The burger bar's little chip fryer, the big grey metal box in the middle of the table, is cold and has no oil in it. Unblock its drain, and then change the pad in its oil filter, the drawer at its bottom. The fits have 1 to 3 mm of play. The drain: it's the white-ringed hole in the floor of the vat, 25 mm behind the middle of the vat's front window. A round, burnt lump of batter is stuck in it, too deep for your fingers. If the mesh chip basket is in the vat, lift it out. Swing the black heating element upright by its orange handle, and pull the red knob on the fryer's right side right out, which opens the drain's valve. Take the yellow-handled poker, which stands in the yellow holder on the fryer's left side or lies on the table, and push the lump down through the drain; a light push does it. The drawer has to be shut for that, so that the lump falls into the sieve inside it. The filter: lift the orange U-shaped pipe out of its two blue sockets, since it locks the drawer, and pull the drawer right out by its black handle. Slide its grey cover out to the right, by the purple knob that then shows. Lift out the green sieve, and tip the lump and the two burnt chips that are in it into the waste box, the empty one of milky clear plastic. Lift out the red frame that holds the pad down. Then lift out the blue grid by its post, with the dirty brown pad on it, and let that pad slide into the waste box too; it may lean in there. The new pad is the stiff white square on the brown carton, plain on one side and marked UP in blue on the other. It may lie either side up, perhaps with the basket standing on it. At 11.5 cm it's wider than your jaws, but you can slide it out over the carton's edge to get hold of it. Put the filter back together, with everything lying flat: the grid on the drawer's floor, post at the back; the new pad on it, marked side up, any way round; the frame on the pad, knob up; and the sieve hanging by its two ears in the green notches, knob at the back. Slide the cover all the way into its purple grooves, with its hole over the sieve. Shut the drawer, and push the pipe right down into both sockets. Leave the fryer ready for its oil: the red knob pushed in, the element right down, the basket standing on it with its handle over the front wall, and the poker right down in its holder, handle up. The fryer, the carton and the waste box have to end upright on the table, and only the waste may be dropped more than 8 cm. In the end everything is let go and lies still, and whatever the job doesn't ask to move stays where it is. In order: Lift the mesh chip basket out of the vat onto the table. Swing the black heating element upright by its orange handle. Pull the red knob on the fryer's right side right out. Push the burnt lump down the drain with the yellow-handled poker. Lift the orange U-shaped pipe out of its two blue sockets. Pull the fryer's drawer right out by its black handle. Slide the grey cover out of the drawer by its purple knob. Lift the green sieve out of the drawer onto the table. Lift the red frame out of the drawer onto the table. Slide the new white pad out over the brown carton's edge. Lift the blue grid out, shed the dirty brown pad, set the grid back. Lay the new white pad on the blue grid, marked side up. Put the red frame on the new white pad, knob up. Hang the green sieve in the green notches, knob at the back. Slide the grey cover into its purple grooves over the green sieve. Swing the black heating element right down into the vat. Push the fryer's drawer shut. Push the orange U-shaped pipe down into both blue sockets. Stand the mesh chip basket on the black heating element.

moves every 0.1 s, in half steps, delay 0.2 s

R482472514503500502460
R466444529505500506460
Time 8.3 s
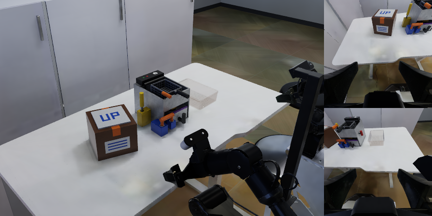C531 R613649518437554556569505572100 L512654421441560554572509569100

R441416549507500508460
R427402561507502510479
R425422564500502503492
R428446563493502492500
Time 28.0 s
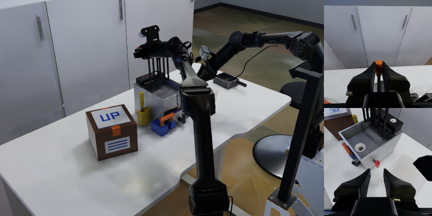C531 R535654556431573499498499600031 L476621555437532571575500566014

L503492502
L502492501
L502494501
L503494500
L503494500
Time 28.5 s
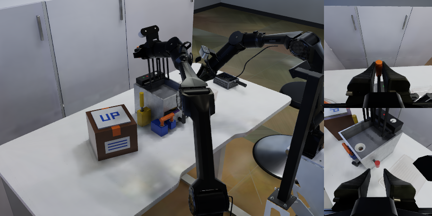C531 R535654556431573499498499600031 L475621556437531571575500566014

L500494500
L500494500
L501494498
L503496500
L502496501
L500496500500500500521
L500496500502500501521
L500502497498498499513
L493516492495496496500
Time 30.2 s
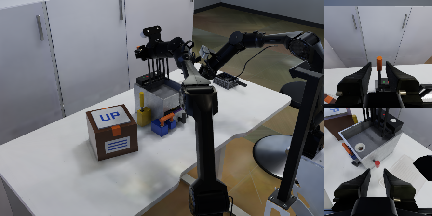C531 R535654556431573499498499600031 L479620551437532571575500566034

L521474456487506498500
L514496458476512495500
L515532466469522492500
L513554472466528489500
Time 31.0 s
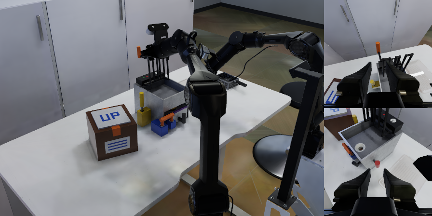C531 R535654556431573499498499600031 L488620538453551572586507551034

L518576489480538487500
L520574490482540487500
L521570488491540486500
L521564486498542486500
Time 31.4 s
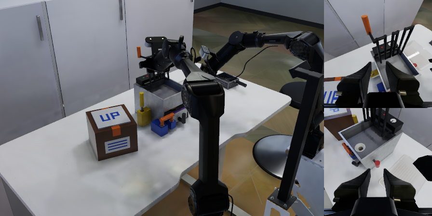C531 R535654556431573499498499600031 L492634534472566570595508531034

L512556481511540486500
L504546478519538484500
L478532473532526491500
L459520472538514496500
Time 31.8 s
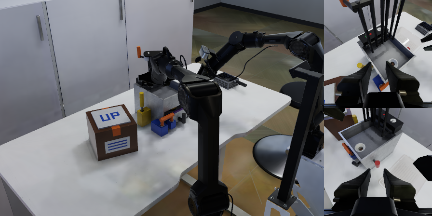C531 R535654556431573499498499600031 L496647530496570571600498508034

L457508480534504501500
L455500484526496505500
L458498483521492506500
L459498482516490505500
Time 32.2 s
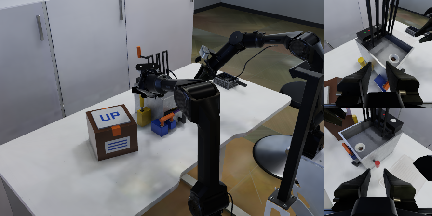C531 R535654556431573499498499600031 L492651525507557582600494496034

L462500484514490505500
L467500488510490503500
L471500488508492503500
L473500490506492502500
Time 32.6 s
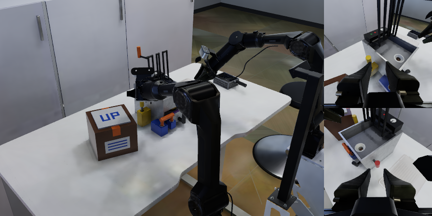C531 R535654556431573499498499600031 L488651523503550586600496499034

L474500488506492502500
L474502488506492502500
L476502489505492504500
L480500493503492502500
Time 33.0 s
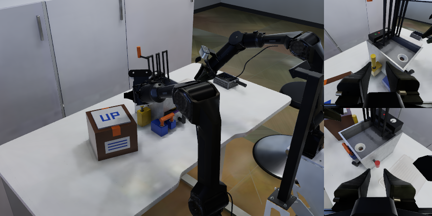C531 R535654556431573499498499600031 L484652521499548588600498502034

L485500496502494501500
L488500496
L490500497
L490500497
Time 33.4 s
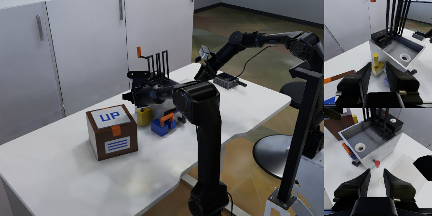C531 R535654556431573499498499600031 L483652520497547588600499504034

L490500497
L492500497
L494500498
hold
hold
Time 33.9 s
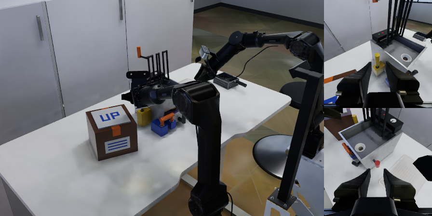C531 R535654556431573499498499600031 L482652520496546588600499505034

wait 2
R486518499 L497510520
R470534500 L494520541
R459548502 L494528558
R450552503 L497534568501500498500
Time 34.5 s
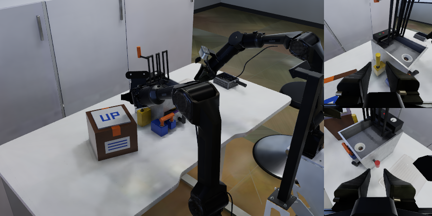C531 R534655555432573499498499600031 L481652521495546589600499506034

R456542505 L500530560
R462532504 L500524550
R476516505 L500514533
R486504505 L503508520
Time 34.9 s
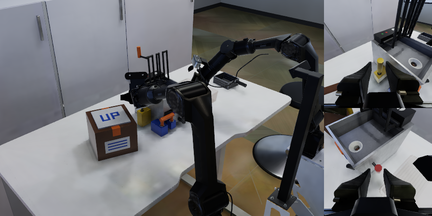C531 R528664555433574498497500600031 L480657529495546589600498507034

R494496505 L503504512
R496494505 L504504511
R498496503 L506504509
L506504509
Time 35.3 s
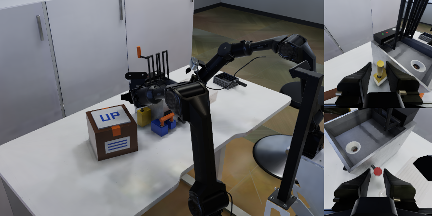C531 R526665555432573499498499600031 L479658532495546589600498507034

R500500500500500503482 L505504506
R500500500502498501482 L502502504
R503502500500500500490
R503502500500500500494
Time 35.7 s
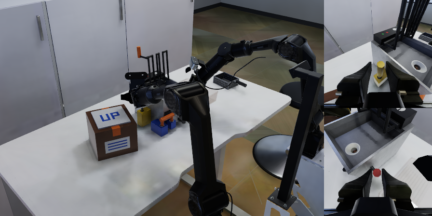C531 R525665555431572499498499600020 L479658532495546589600498507034

R501502498500500500494
R501502498500498500494
R503502500500500500504 L500500500500500500474
L502500501500500500474
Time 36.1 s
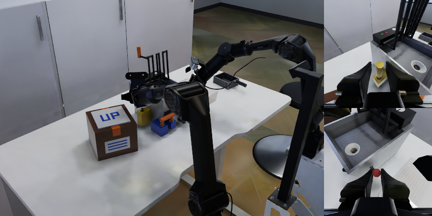C531 R525665556431572500498499600018 L480659533495546589600498506034

L500500500500500500486
L500500500500500500492
L500500500500500500492
L500500500500500500493
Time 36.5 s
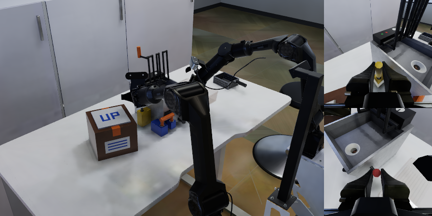C531 R525665556431572500498499600018 L480659533495546589600498506016

R512502507
R522502517
R532502527 L500474500
R539502532 L498446499
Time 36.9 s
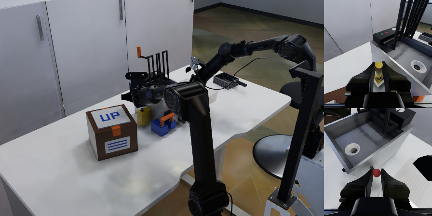C531 R525665556430572500498499600018 L480659533495546589600498506016

R537502530 L500420497
R532502527 L501400496502498501490
R522502517 L502390494
R520502517 L500390493
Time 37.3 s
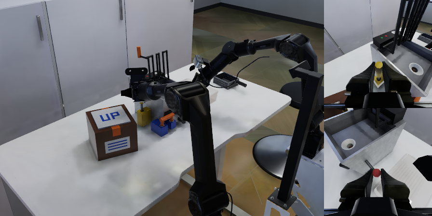C531 R530665559430571500498499600018 L480653533495547588600498506016

R513502510 L502392491
R505502504 L500394490
R506502505 L506398489
R506500505 L510402490
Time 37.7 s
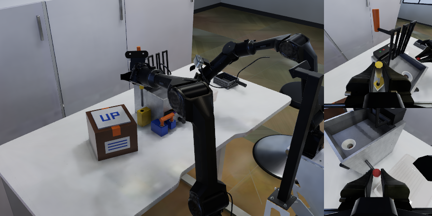C531 R530665560430571499498499600018 L481637534496547588600499505016

R506500505 L532422497494490498490
R506500505 L559440504487486498490
R506500505 L573454509485482496490
R506500505 L582468511494476498490
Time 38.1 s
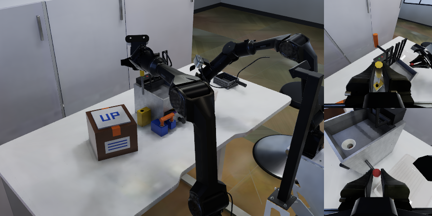C531 R530665560430571499498499600018 L482625535494549587600498508016

R506500505 L577478510503468500490
R506500505 L564480511509468502490
R506500505 L563490512513478502490
R505500504 L560498510518486503490
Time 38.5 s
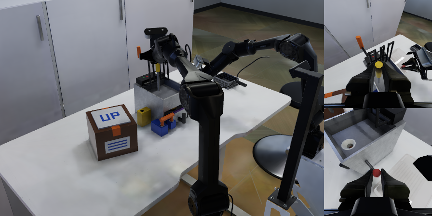C531 R530665560430571500498499600018 L497622538485555582598498519016

R506500505 L551502508518492503490
R506500505 L532508504515496504490
R505500504 L516510502513498502490
R505500504 L504508498510498503490
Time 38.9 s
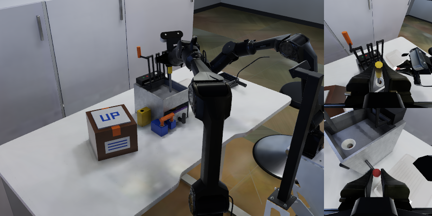C531 R530665560430571500498499600018 L508626540478551583596498527016

R506500505 L501506498510500503490
R505500504 L502500497509500502490
R505500504 L502492497509500502490
R506500505 L502490497509500502490
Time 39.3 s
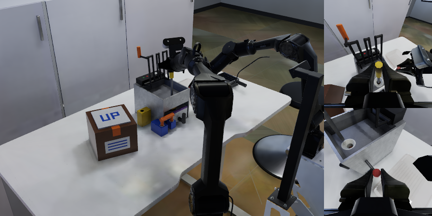C531 R530665560430571500498499600018 L508631540476549584596499528016

R506500505 L502492497508502503490
R505500504 L501496498506502502490
R506500505 L501498498506502502490
R505500504 L501492498506502502490
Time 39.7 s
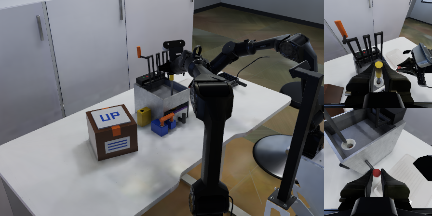C531 R530665560430571500498499600018 L509633540476549584596498528016

R505500504 L501488498506500502490
R505500504 L501486498506500502490
R506500505 L501486498506500502490
R506500505 L502486497
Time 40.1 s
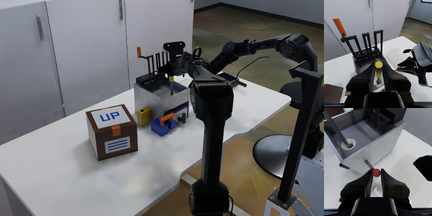C531 R530665560430571500498499600018 L509634540476548584596498528016

R506500505 L502486497
R505500504 L502488497
R505500504 L501488498
R505500504 L501492498
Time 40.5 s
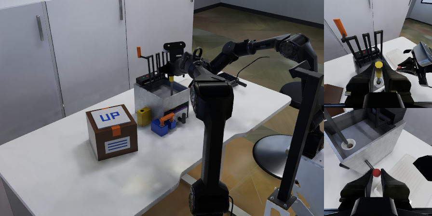C531 R530665560430571500498499600018 L509634540476547585596499528016

R506500505
R506500505
R505500504
R505500504
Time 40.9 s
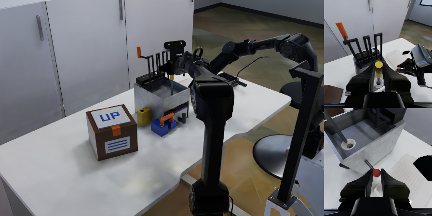C531 R530665560430571500498499600018 L509632540476546585596499528016

R506500505 L499504502
R506500505 L499510502
R505500504 L499508502
R505500504 L499508502
R506500505 L499504502
R506500505 L500504503
R505500504 L499504502
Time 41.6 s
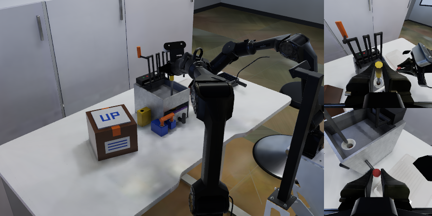C531 R530665560430571500498499600018 L509633540476546586596499528016

R505500504 L499504502
R506500505 L499510502
R506500505 L499516502
R506500505 L499518502
R505500504 L499522502
R505500504 L500522503
R506500505 L500524503
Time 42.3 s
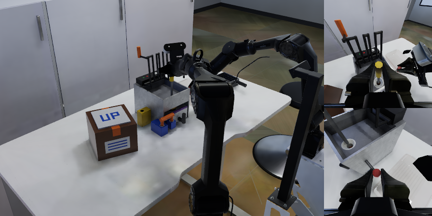C531 R530665560430571500498499600018 L509634540476545586596499528016

R506500505 L500526503
R505500504 L500528503
R505500504 L500528503
R506500505 L500528503
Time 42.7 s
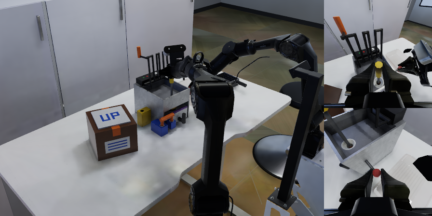C531 R530665560430571500498499600018 L509636540475545586596499528016

R506500505 L500528503
R505500504 L500530503
R505500504 L499534502
R506500505 L499538502494498498490
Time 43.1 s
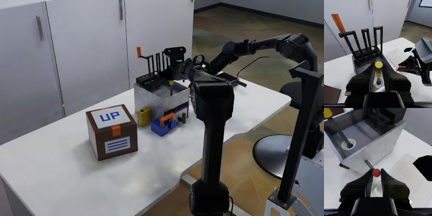C531 R530665560430571500498499600018 L509637540475544587596499528016

R505500504 L499540502494498498490
R505500504 L497538500493498500490
R506500505 L497534500493498500490
R505500504 L499520502
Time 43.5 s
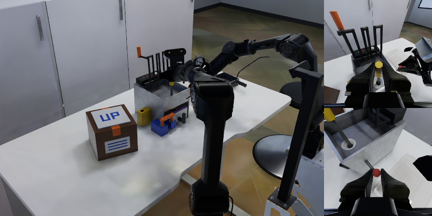C531 R530665560430571500498499600018 L509639540475543587596499528016

R506500505 L499512502
R506500505 L499512502
R506500505 L497512500
R505500504 L497510500
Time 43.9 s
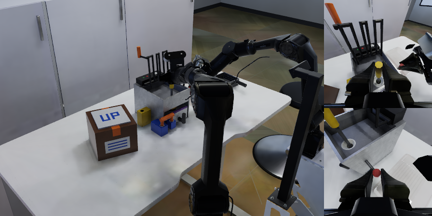C531 R530665560430571500498499600018 L509642540475545586596499528016

R506500505 L498506499
R506500505 L498504499
R505500504
R505500504
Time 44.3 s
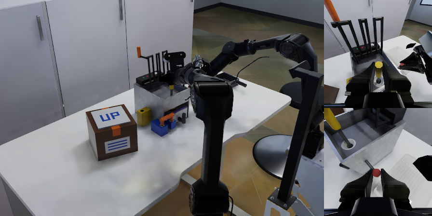C531 R530665560430571500498499600018 L509643540475545586596499528016

R506500505 L498472499
R505500504 L498442499
R505500504 L500442500
R506500505 L501424498
R505500504 L499410494
R506500505 L499406494
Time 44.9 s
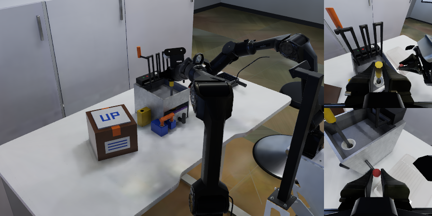C531 R530665560430571500498499600018 L509639541475548584596500528016

R506500505 L474418491500500500490
R505500504 L445436487494498498490
R505500504 L434452485491496498490
R505500504 L424474485489502494490
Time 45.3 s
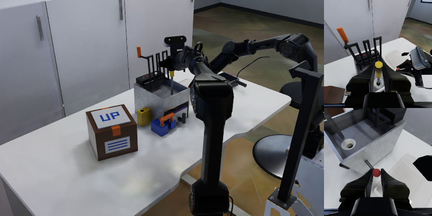C531 R530665560430571500498499600018 L508628541476549584596500528016

R505500504 L421492486489510492490
R506500505 L415500484489516492490
R497500498 L415504484496522492490
R488500489 L416504485502526494490
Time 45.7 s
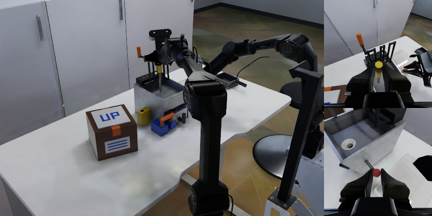C531 R530665560430571500498499600018 L495624538478555581596498527016

R482500484 L426502489508528496490
R472500474 L444524498506520495490
R465500466 L462546504503514492490
R465500466 L480540507502508494490
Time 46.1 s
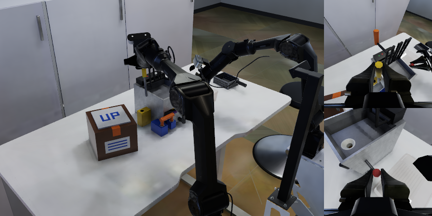C531 R530665559431572500499498600018 L481628535491557582599494515016

R464500465 L487550508499504492490
R462500464 L488556509496500492490
R468500469 L487550508498498493490
R474500475 L484542508498498493490
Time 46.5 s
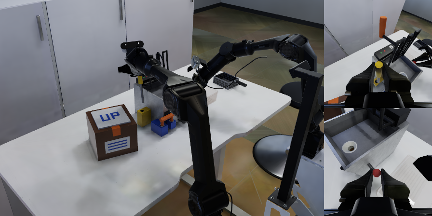C531 R527665557431573502500498600018 L479636536498558581599490510016

R480500480 L488522506
R482500481 L490504503
R482500481 L492492501
R482500481 L492488501
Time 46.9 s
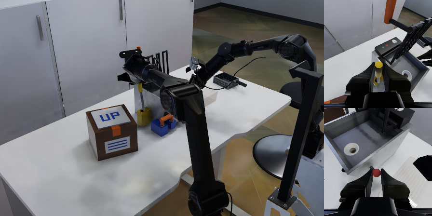C531 R525665556432573502500498600018 L478644537500561579599487510016

R485500484 L492488501
R485500484 L490488500
R490500490 L493490500
R495500494 L494490501
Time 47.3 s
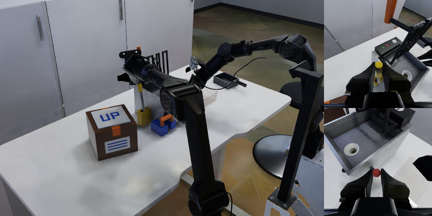C531 R525665556432573502500498600018 L478644537500561579599487510016

R495500494499496502514 L497492500
R495500494499494502513 L500494500
R495500494497496500508 L500496500
R495498496 L500496500
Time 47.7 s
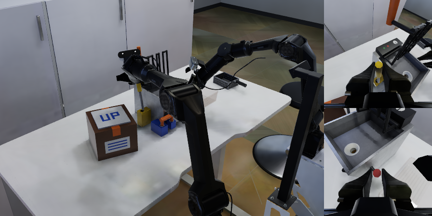C531 R525665555432573501499497600026 L477643537500560580599486511016

R497496498
R497496498
R514480501
R528468503
